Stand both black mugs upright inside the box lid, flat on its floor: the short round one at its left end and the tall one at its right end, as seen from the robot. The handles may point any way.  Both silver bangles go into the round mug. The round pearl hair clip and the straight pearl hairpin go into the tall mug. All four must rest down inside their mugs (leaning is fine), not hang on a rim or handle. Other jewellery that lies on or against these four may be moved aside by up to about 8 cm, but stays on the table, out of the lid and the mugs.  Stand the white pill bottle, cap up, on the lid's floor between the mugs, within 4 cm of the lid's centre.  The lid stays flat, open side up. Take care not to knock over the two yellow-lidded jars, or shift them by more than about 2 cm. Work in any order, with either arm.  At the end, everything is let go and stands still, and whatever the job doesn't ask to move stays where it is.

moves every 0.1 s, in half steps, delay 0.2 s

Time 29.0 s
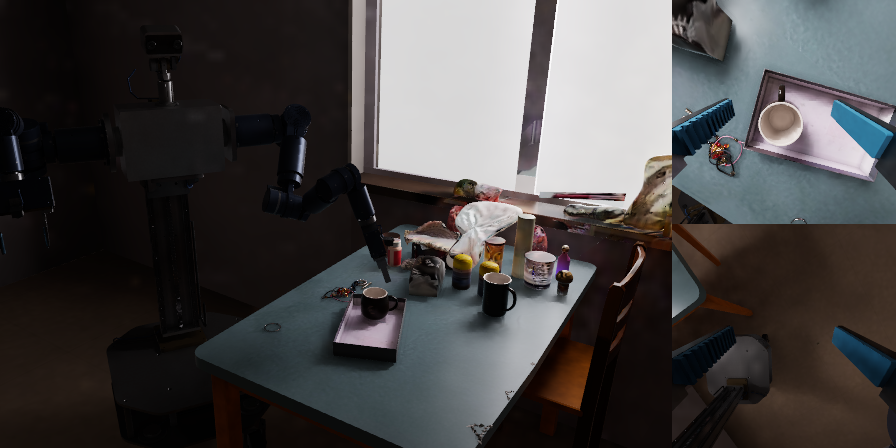C520 R309642584514596476409503460091e260620584 L538684637535594500503499400093e475647682 E500515

L658508492499528482500e593494528
L675506502498528481500e602486536
L681498513498526481500e604478542
L679490528497522483500e601472544
L666482537496516485500e591468547
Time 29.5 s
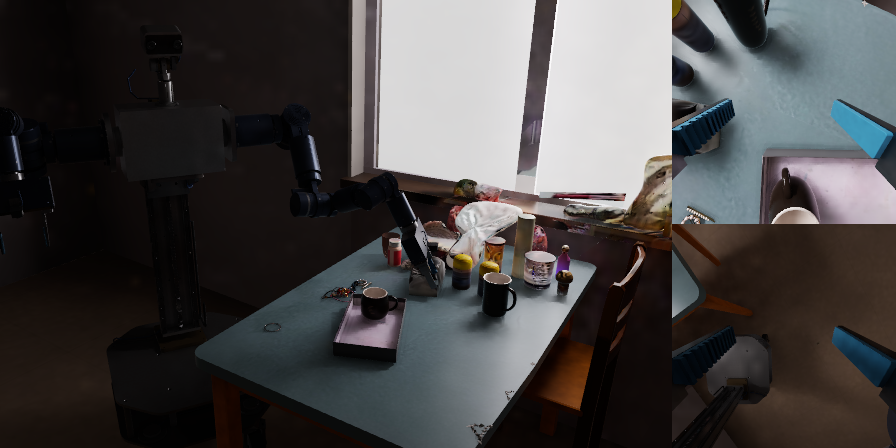C520 R309642584514596476408503460091e260620585 L579687636547587489477500403093e495645689 E500515

L641476543494512484500e575470543
L608476539495508487500e554478536
L563486525497504492500e532484521
L525492512e514492509
L504498502
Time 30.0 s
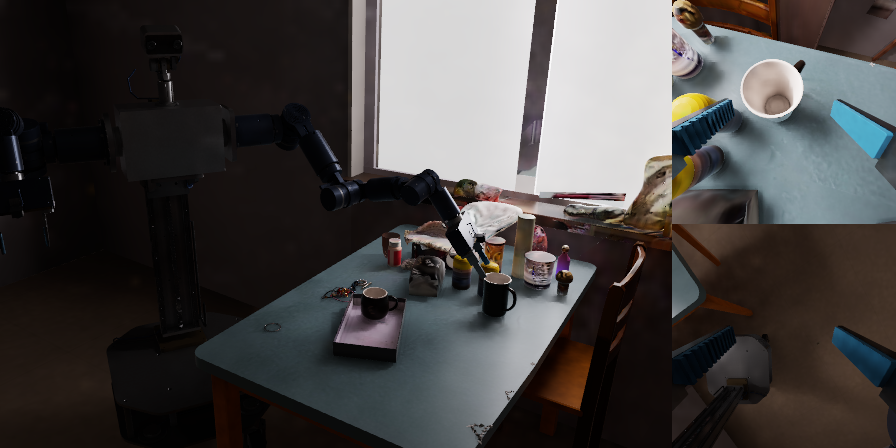C520 R309642584514596476409503460091e260620584 L611682646556581481467500406093e513640698 E500515

hold
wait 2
L511512496e507490499
L528538491e518478500
L529540494e520474500
L514516498e511486501
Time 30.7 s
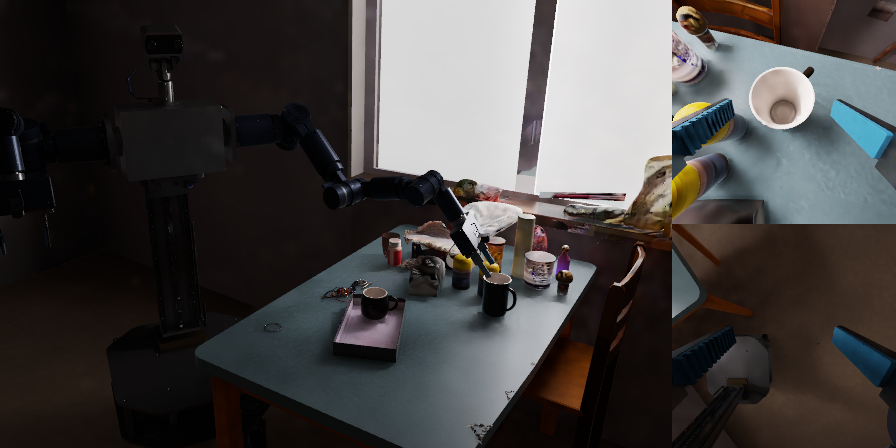C520 R309642584514596476409503459091e261620584 L614687645555581481466500406093e515638699 E500515

L504502500
hold
hold
hold
L506506496e506488496
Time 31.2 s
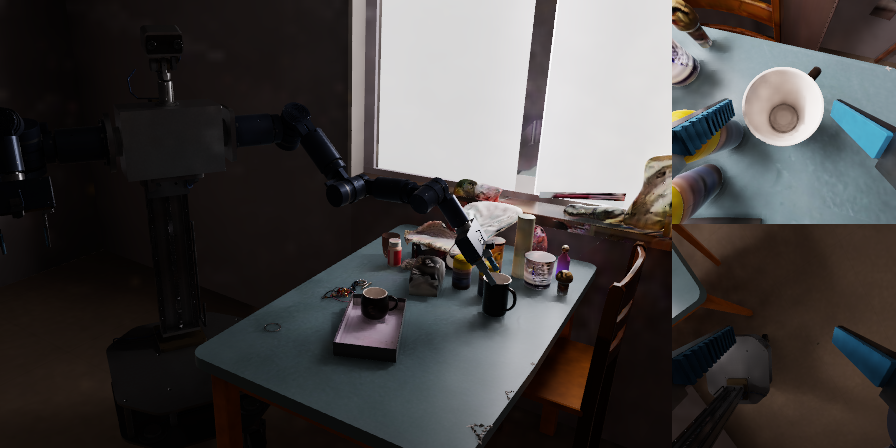C520 R309642584514596476409503459091e261620584 L616690645556581480466500406093e517634699 E500515

L519524489e517468492
L527534489e524454491
L523526498e520458494
L511508501e510478498
hold
hold
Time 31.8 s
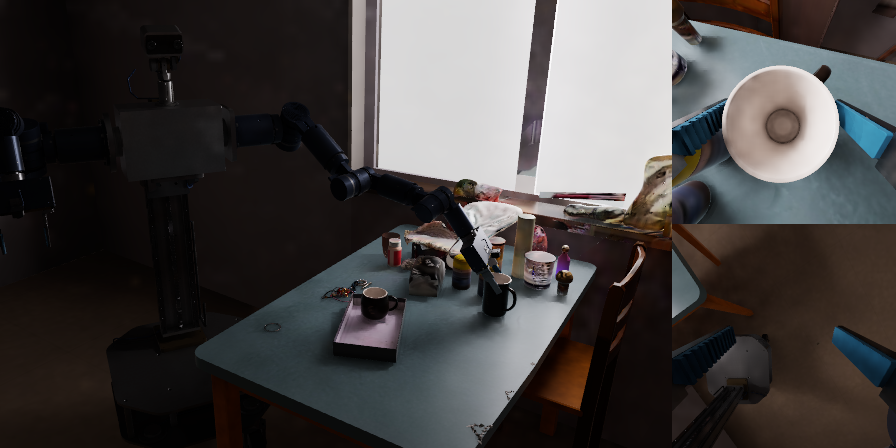C520 R309642584514596476409503459091e261620584 L620695643555581480466500406093e520630698 E500515

hold
hold
L500500500500500500474
L500500500500500500474
L500500500500500500488
L500500500500500500488
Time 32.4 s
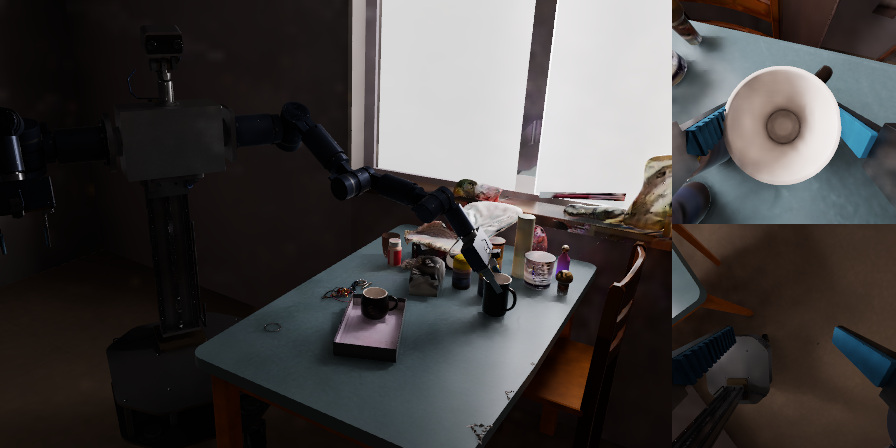C520 R309642584514596476409503459091e261620584 L620695644555581480466500406079e520629698 E500515

L500500500500500500488
L500450500
L500402500
L475394484500516500490
L447406471499532502490
L436414468499536502490
L436412468500538500490
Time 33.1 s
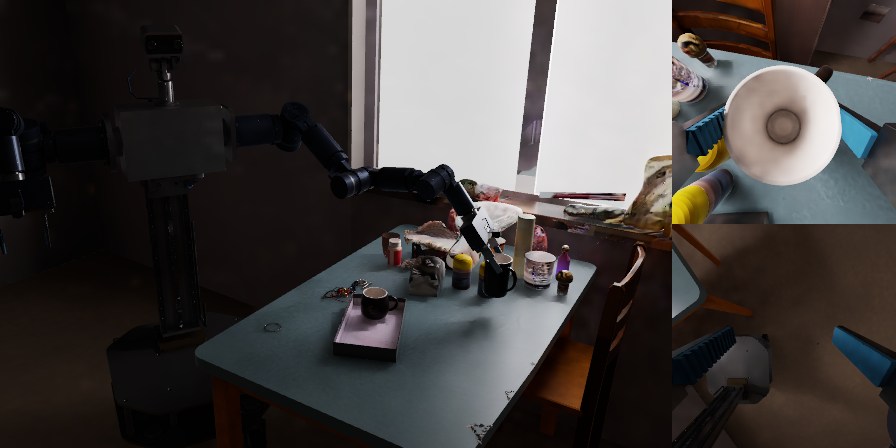C520 R309642584514596476409503459091e261620584 L616675641552581474455501411079e519629697 E500515

L463448480498522499490
L492486494
hold
hold
hold
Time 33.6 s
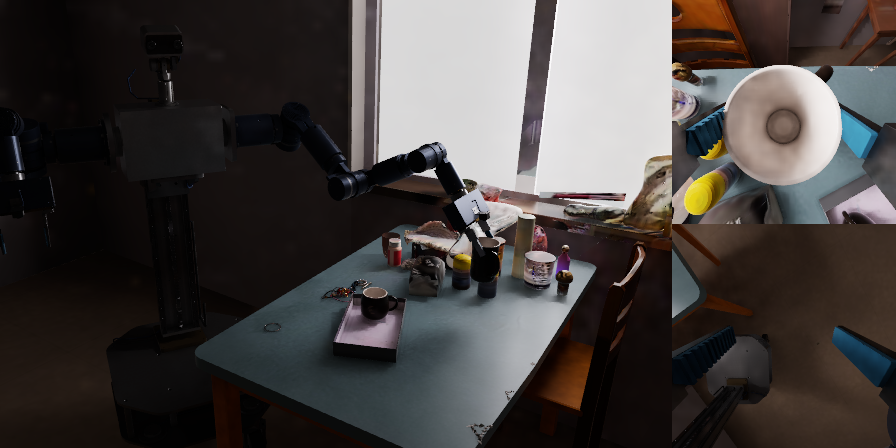C520 R309642584514596476409503459091e261620584 L607665637547581466441500419079e517631696 E500515

hold
L493500492502504501490e501496498
L472506469504516502490e500496496
L445512439504534502490e496498494
L417518417505550503490e495498491
L391522402507562503490e496496489
L366524395505570503490e494496489
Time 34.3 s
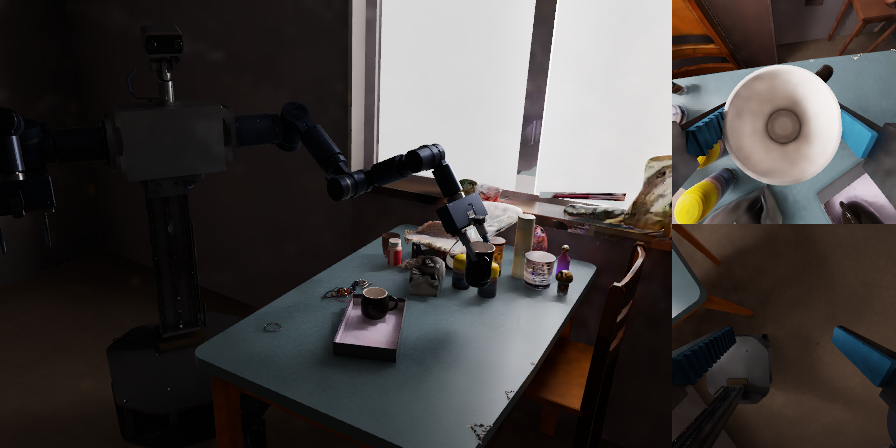C520 R309642584514596476409503459091e261620584 L597667626538583458424502435079e517631695 E500515

L345524396503576504490e493498488
L331524407503580504490e492494485
L325520422501580503490e492494485
L324518437498578504490e492496485
L332514454496572505490e491496487
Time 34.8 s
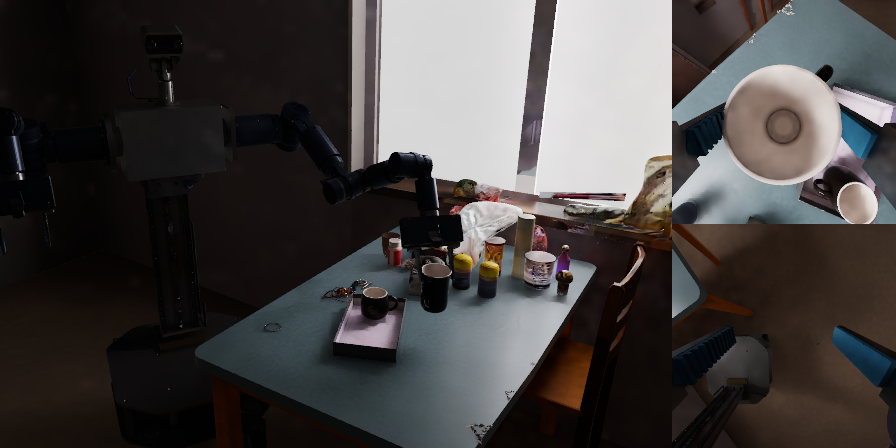C520 R309642584514596476409503459091e261620584 L556673600500585447400501502079e515630692 E500515

L351510470493564506490e490498489
L376506482493552506490e492498489
L407504492496538505490e494498493
L446500497496522503490e497500496
L480498500499508502490e498500499
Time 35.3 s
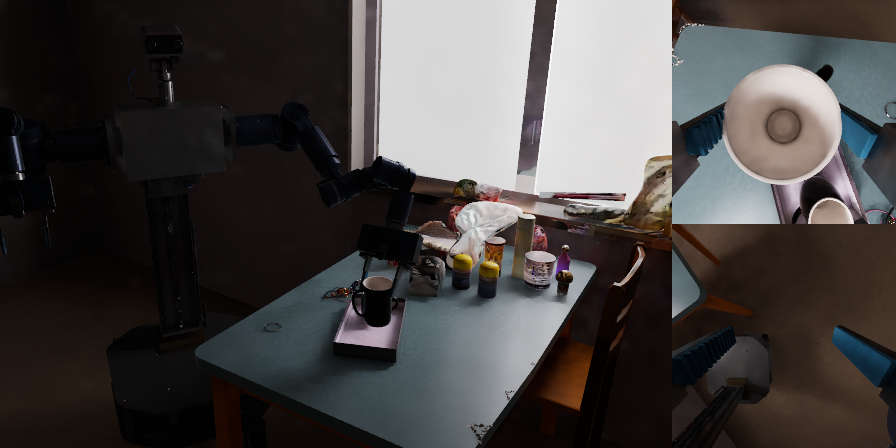C520 R309642584514596476409503459091e261620584 L519676592468581452416499555079e513630689 E500515

L496500500
hold
hold
hold
hold
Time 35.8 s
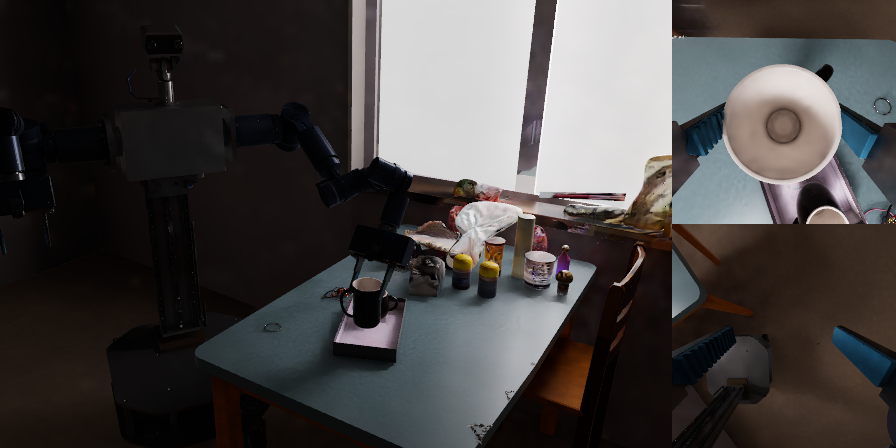C520 R309642584514596476409503459091e261620584 L517677592466581452418499557079e512631689 E500515

L501536498e496514505
L504608502e486536511
L503624508e484540515
L499564506e491522509
L500512500
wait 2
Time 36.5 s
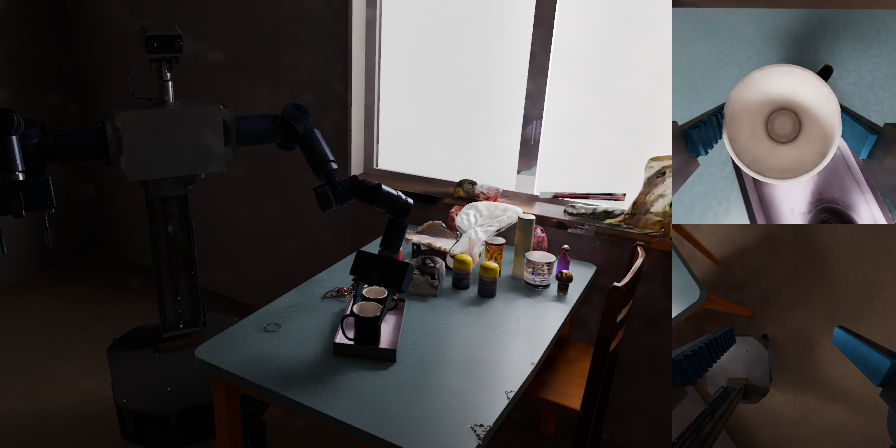C520 R309642584514596476409503459091e261620584 L518695593466581453418499557079e510635690 E500515

hold
hold
hold
L500498500500500500514
L498498499500500500514
L513456519501500498506
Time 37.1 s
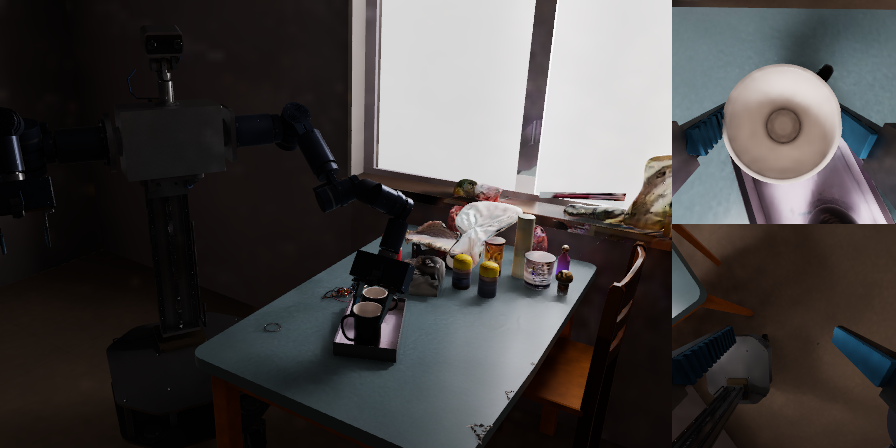C520 R309642584514596476409503459091e261620584 L518695593466581453418499557087e511634691 E500515

L526414539
L520444527
L507486510
hold
hold
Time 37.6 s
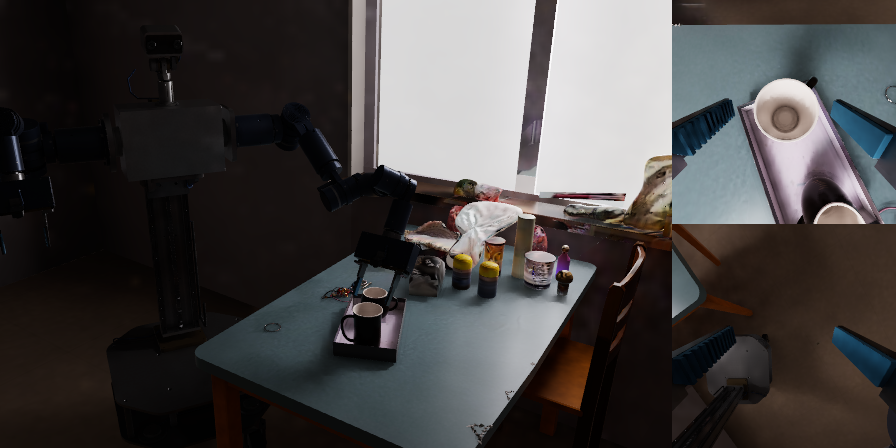C520 R309642584514596476409503459091e260620584 L521683597467581452418500557092e514634692 E500515

hold
hold
L472462509511506490460
L444424520523512480460
L462446511513510486460
L491484500502502496462
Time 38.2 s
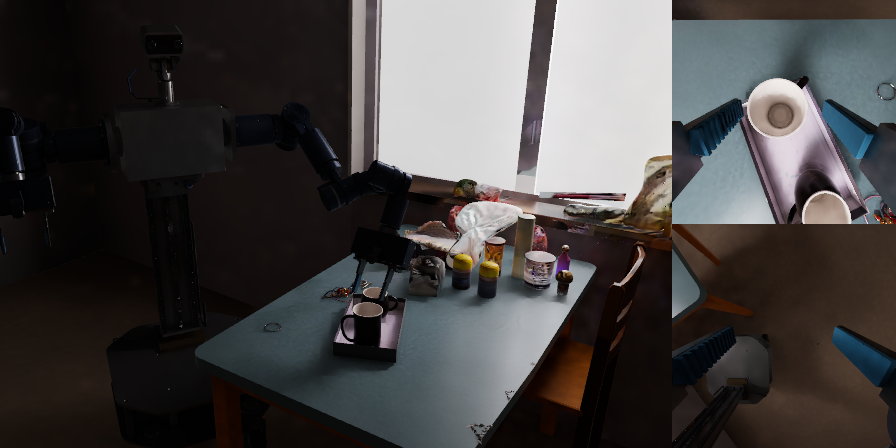C520 R309642584514596476409503459091e261620584 L515676600471587461420500560057e513633691 E500515

L500500500500500500475
L500500500500500500492
hold
hold
hold
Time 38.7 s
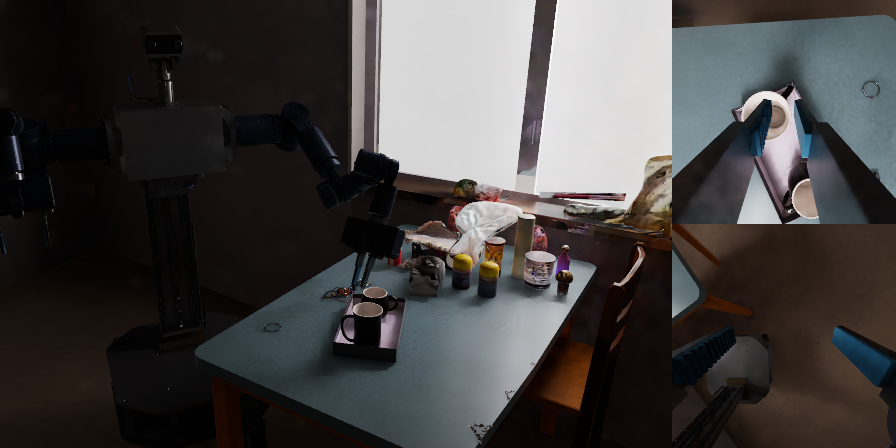C520 R309642584514596476409503460091e260620584 L513674599471588462421501561021e511631688 E500515

L484518506505502498500e493508497
L441560519519508491500e468524487
L387604538534514485500e439544476
L347626552540518477500e413558473
L330618561537520473500e396562473
L328592560529520472500e389556478
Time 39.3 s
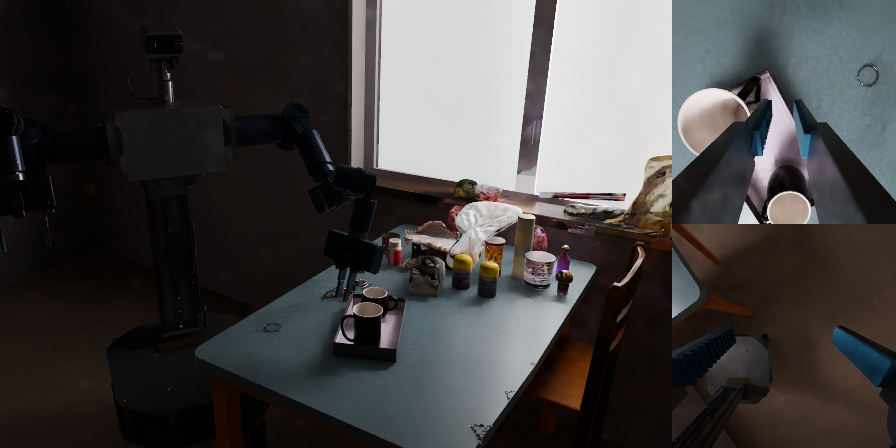C520 R309642584514596476409503459091e261620584 L493693607480597484425496566021e501637685 E500515

L341562551517518473500e391546486
L373532535508516479500e410532493
L422512521503510488500e444516496
L470502508e478506499
L495500502
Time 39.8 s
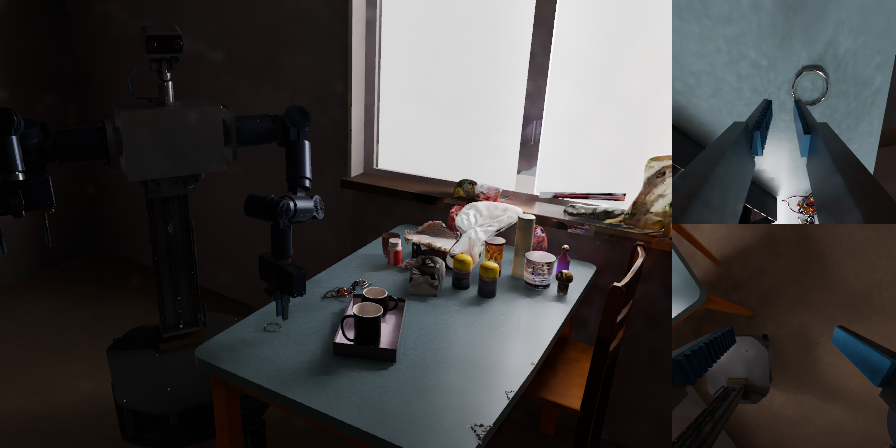C520 R309642584514596476409503459091e261620584 L457707618500600500436500576021e479648681 E500515

hold
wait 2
L499518502e497506505
L496554503e496516514
L496562503e497516516
L496532503e498508508
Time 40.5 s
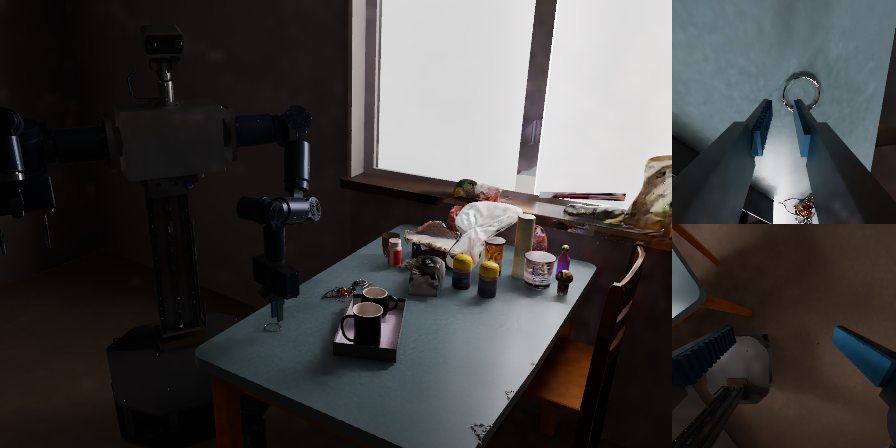C520 R309642584514596476409503459091e260620584 L457712618500600500435500576021e477650681 E500515

L500506500
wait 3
L500502500
L500504500
L500504500
L500504500
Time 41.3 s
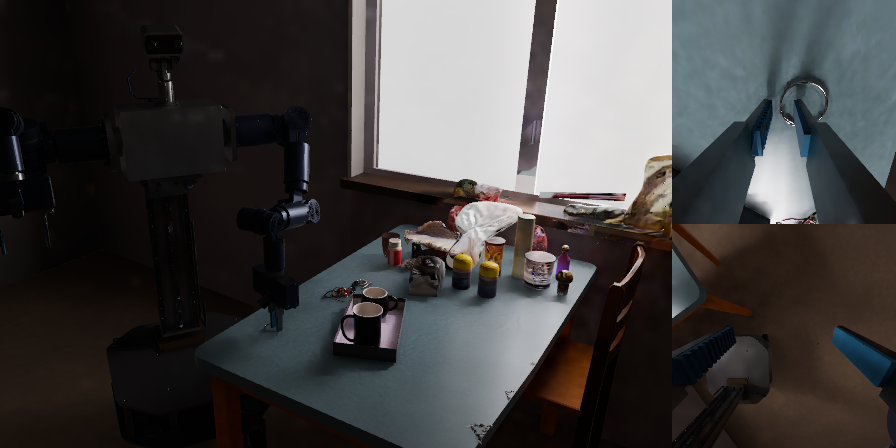C520 R309642584514596476409503459091e260620584 L456717618500600500435500576021e476651683 E500515

L500504500
L500504500
L500504500
L500506500
L500506500
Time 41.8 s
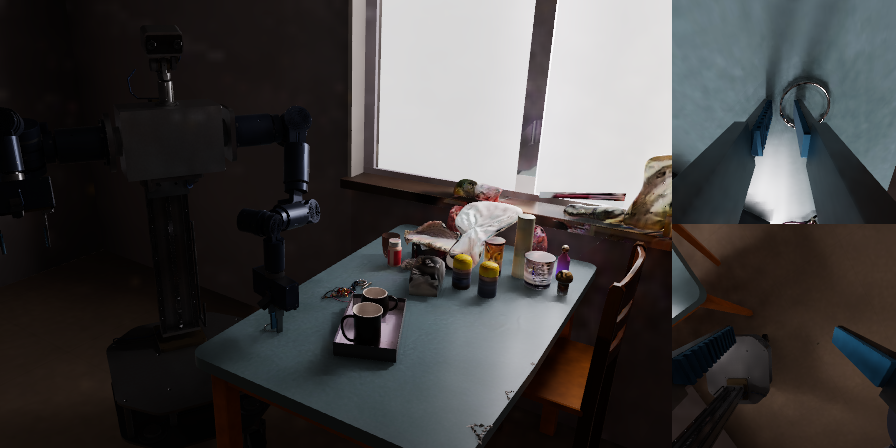C520 R309642584514596476409503459091e260620584 L456718618500600500435500576021e476651683 E500515

L500504500
L500504500
L500500500
L500500500
L500498500
L499496502
hold
L500498500500500500481
L500498500500500500481
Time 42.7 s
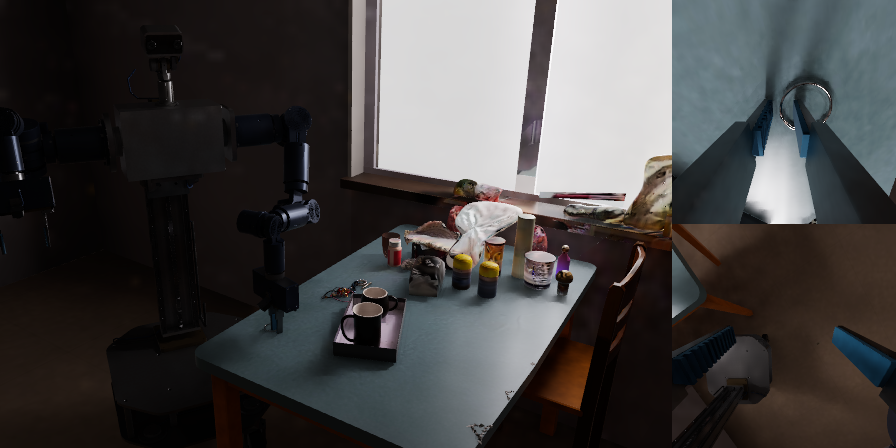C520 R309642584514596476409503459091e260620584 L456718618500600500435500576020e476651683 E500515

hold
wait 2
L500452500
L500404500
L531396504487500490496
L560404508474500479496
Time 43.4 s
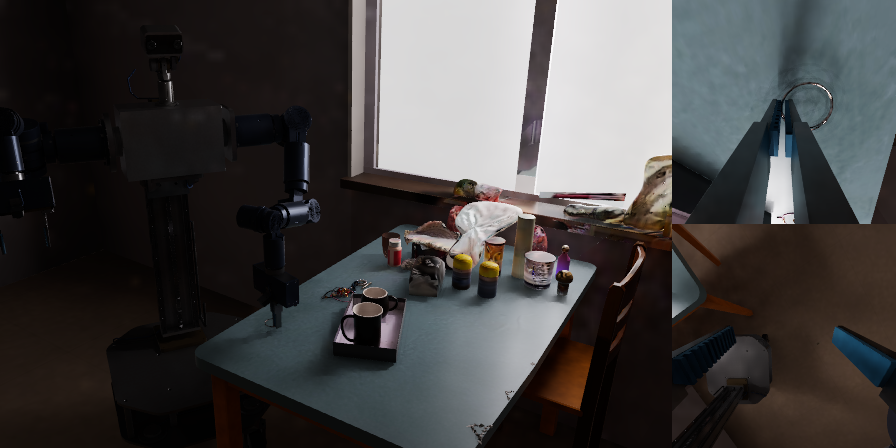C520 R309642584514596476409503459091e260620584 L457709618500600500435500576005e478651683 E500515

L573412514470498475496
L573412514470498475496
L572410516472500476496
L572410516474500475496
L542448509484500486496
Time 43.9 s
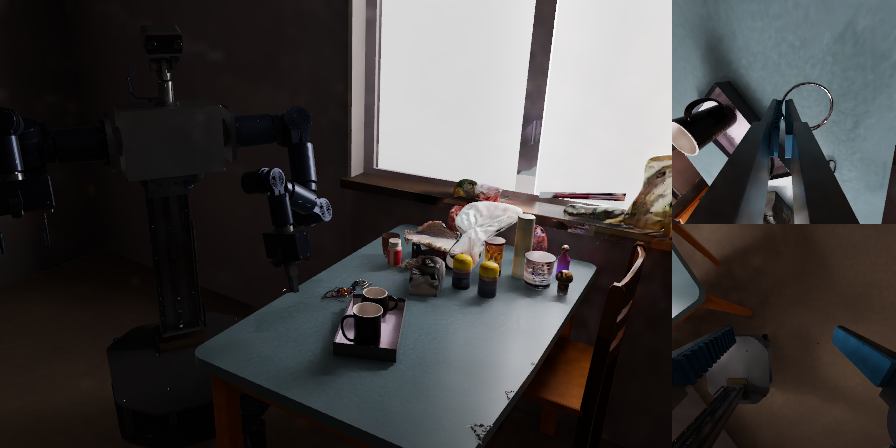C520 R309642584514596476408503460091e260620584 L473684621520595474439533572005e486651686 E500515

L513486501
hold
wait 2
L527512504500494500496e511506514
L600540513497482501496e545522554
L683560532493470497496e576532602
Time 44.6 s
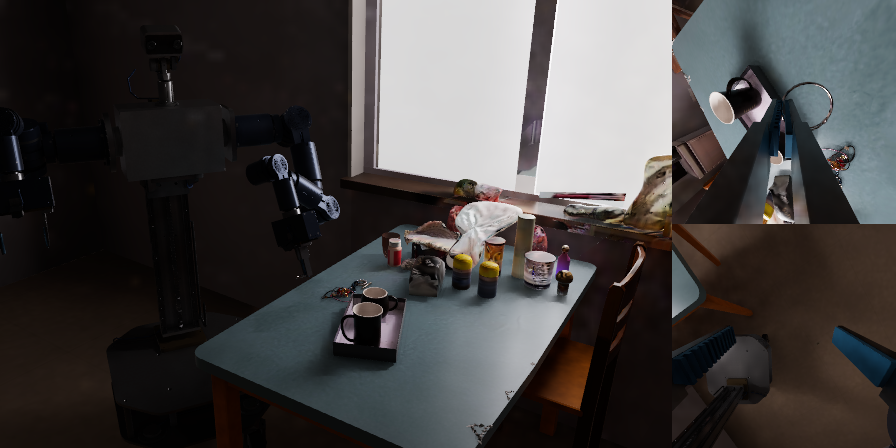C520 R309642584514596476409503460091e260620584 L481678622527591469440541568005e494652692 E500515

L735554554490466489496e589526627
L728528566491470482496e578512622
L656508552492482483496e550500583
L564500523497494492496e521498536
L511500505
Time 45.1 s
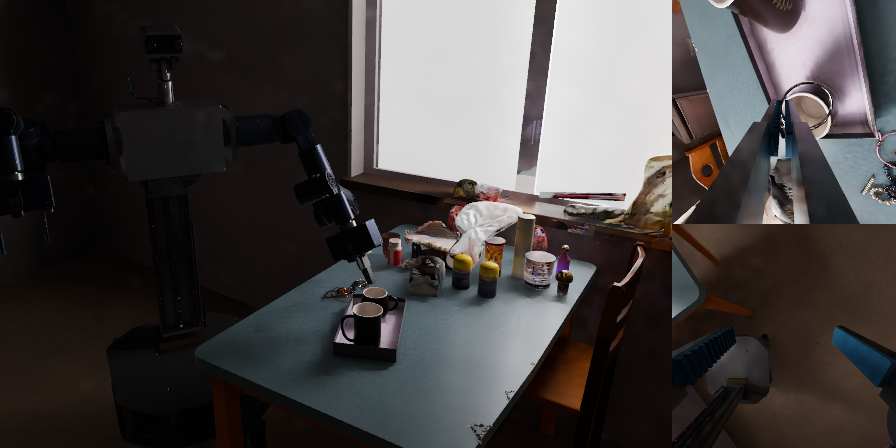C520 R309642584514596476409503460091e260620584 L531687634543585470430553548005e508657713 E500515

hold
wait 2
L493534501e490512513
L474602508e471536542
L467616513e467538546
L481560511e482520525
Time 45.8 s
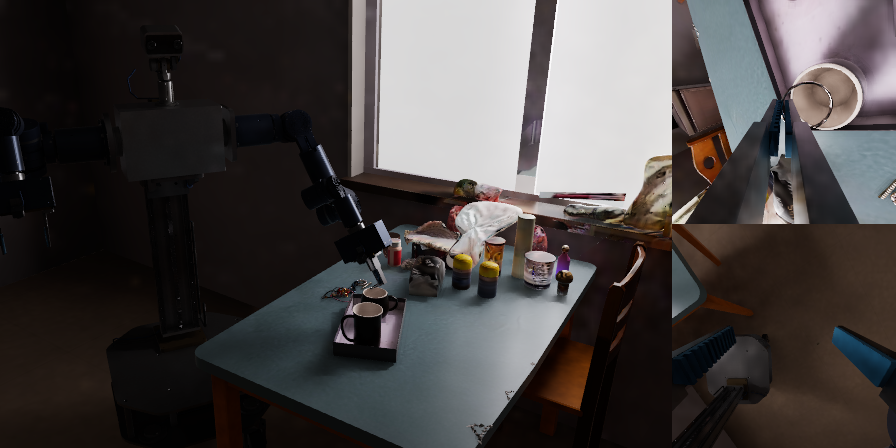C520 R309642584514596476409503459091e261620584 L530700636544585470430553548005e509659720 E500515

L496512503
hold
hold
hold
L500498500500500500514
L502498501500500500509
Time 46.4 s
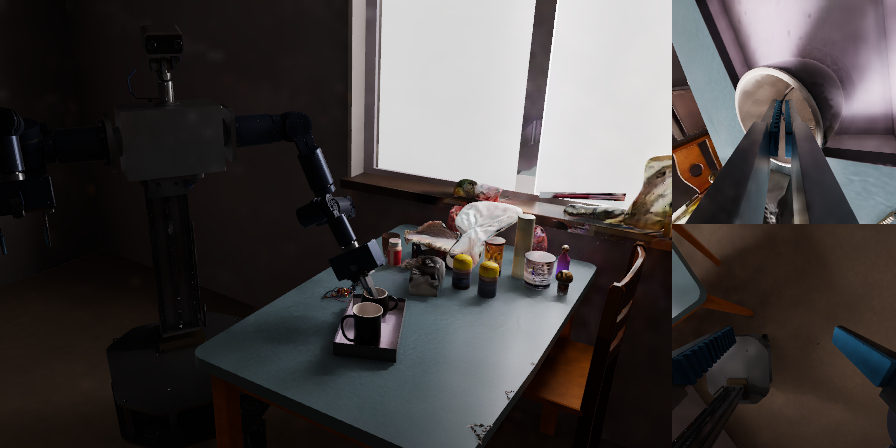C520 R309642584514596476409503459091e261620584 L528705637544585470430553548005e506662724 E500515

L489478508
L477456516
L474448519
L474448517
L472432536508514502500
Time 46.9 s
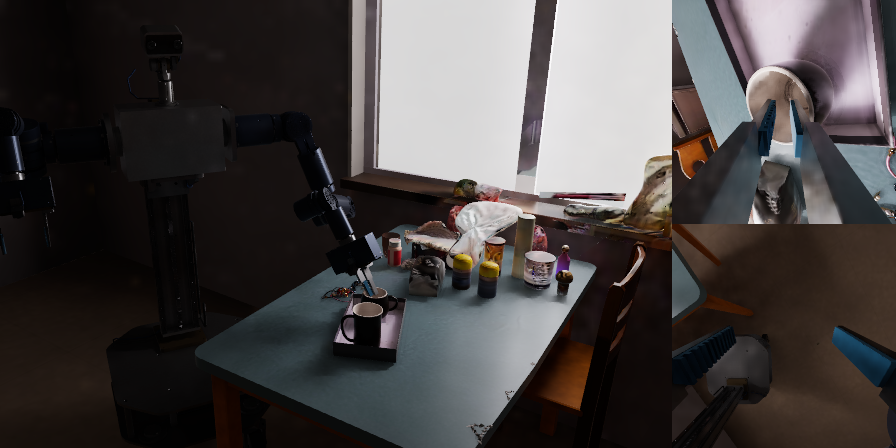C520 R309642584514596476409503459091e261620584 L524696640544585470430553548014e506661722 E500515

L467416555518528504500
L481448535512518503500
L496484509
hold
hold
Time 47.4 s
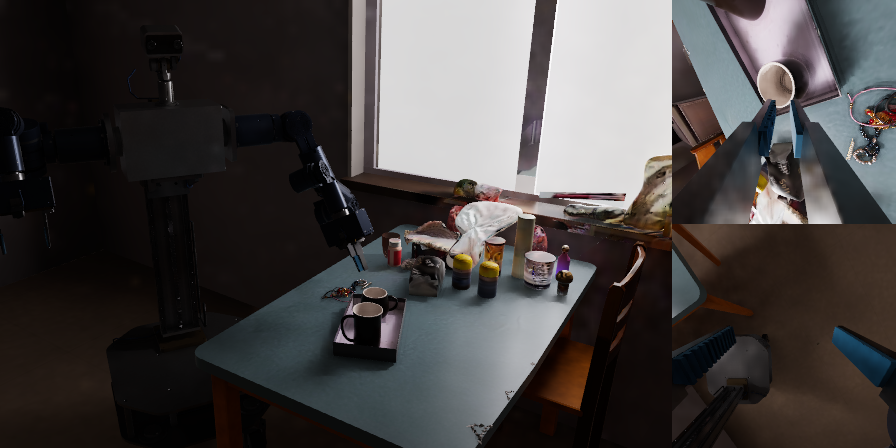C520 R309642584514596476409503459091e261620584 L519684647538588471436548560014e509658720 E500515

L496504503503506499500e507496503
L483514508512526499500e527484513
L467528524525550498500e548468525
L455542549535564501500e565452535
L449550580542570504500e572440540
L451552605547568509500e568434543
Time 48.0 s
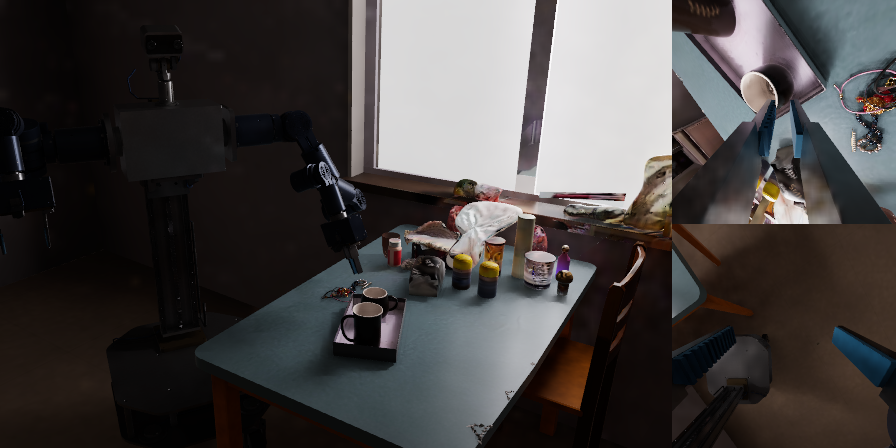C520 R309642584514596476409503459091e261620584 L512690652530592475459536584014e517653724 E500515

L458546617546558510500e557436538
L469532609537542511500e543446531
L481516573523524508500e526466521
L494506528510508502500e510486507
L500500504
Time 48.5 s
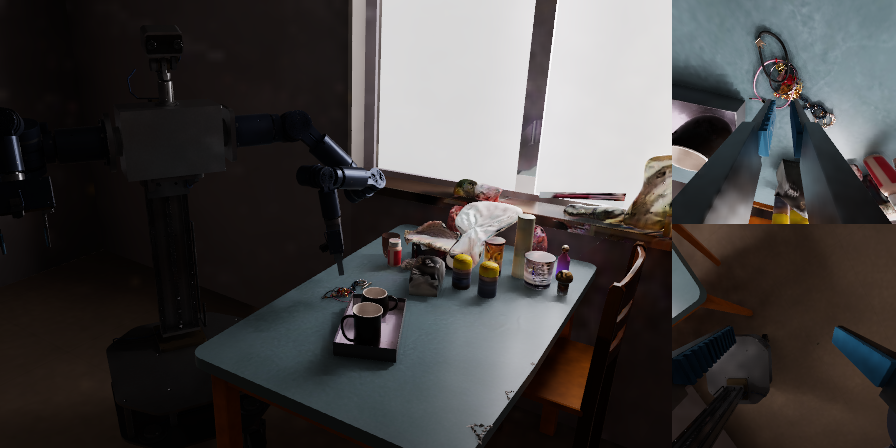C520 R309642584514596476409503459091e261620584 L502700677514599498502501600014e530640732 E500515

hold
hold
hold
L497524501499498502500e496508509
L491570505499494502500e484528521
L489578508500494500500e480532519
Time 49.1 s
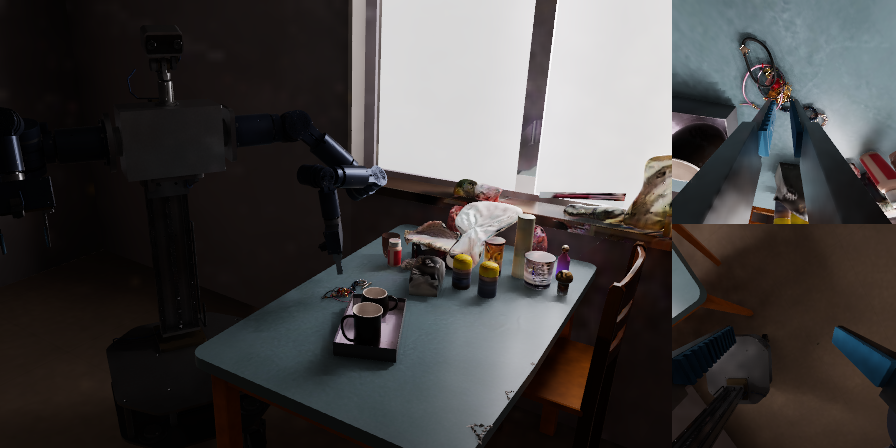C520 R309642584514596476409503459091e261620584 L502702678514599499502501600014e530639733 E500515

L493540506e489516508
L496508503
hold
hold
hold
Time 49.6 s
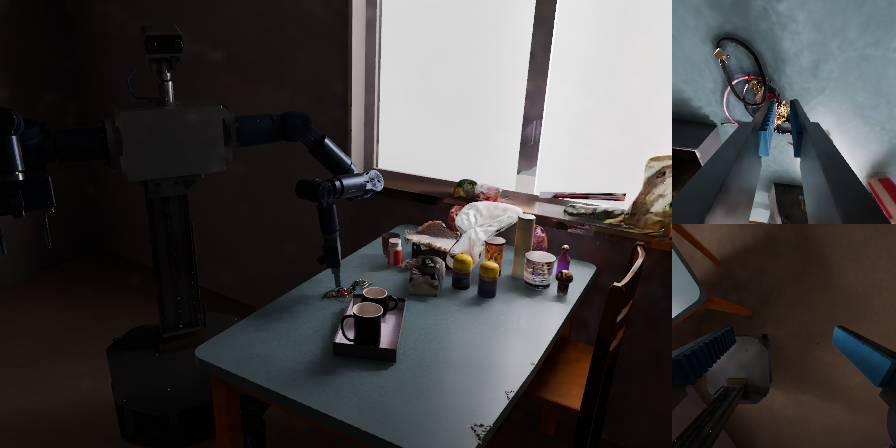C520 R309642584514596476409503459091e261620584 L500712679514599500500500600014e528643736 E500515

L501504498e499502497
L502512496e496504498
L499514497e496504498
L498506499e497502496
hold
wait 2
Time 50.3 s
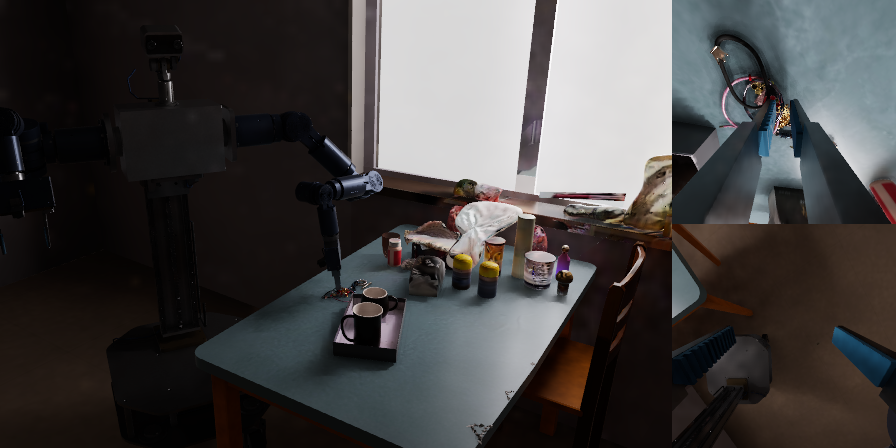C520 R309642584514596476409503459091e261620584 L501714679514599500499501600014e528644736 E500515

hold
L500500500500500500487
L500500500500500500487
hold
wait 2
L504486506514500489496
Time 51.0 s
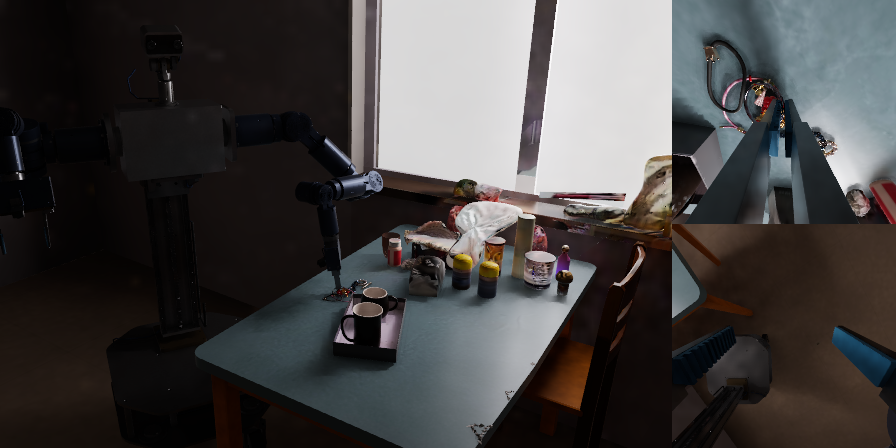C520 R309642584514596476409503459091e261620584 L501714679514599500499501600005e527645734 E500515

L507472514527500480496
L507466512530500479496e449540421
L507466514530500479496e443540429
L503468517531500477496
L505466513531500477496
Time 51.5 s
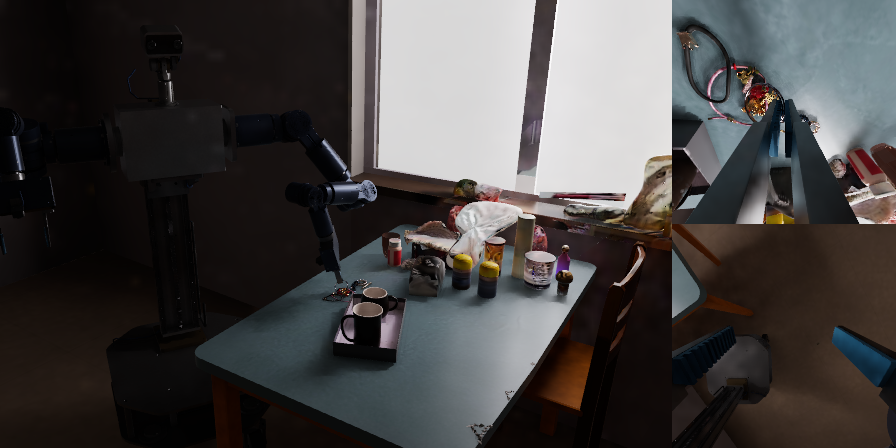C520 R309642584514596476409503459091e261620584 L502709683529593521497479598005e521649722 E500515

L512440530517500488496
L517416548
L515400534
L507390508
L504434497
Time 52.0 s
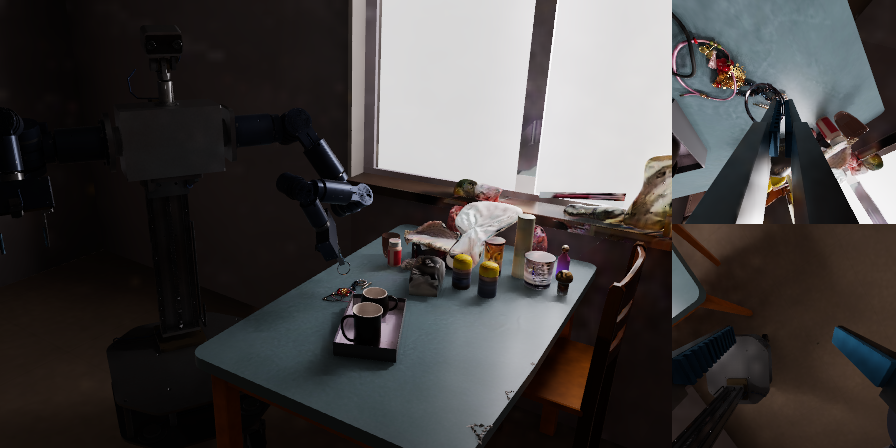C520 R309642584514596476409503460091e260620584 L504688690537587533494467594005e520645711 E500515

L504480497
hold
hold
L498500495498496499497e498500499
L494504484491484500497e498502499
L491508467481468502497e496506503
